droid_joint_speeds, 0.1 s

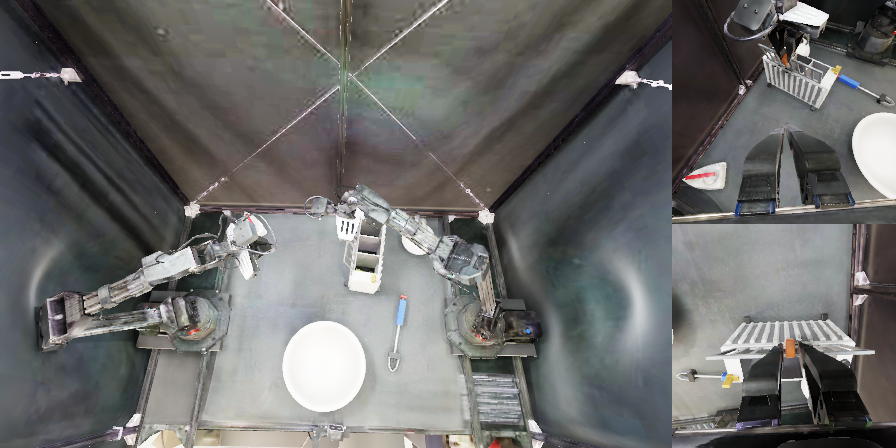R joints -31 29 -40 4 95 -23, 252 -18 230, 0 12 -99, 99 -14 -2, 15. L joints 27 -41 38 6 39 -5, 159 186 322, 40 -72 -57, -88 -48 -1, 0. Camera -166 17 1135, 44 0 -90, 2 -100 1

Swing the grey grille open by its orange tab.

[0.00, 0.02, -0.04, 0.00, 0.01, 0.00, 0.77, 0.00, 0.00, 0.00, 0.00, 0.00, 0.00, 1.00]
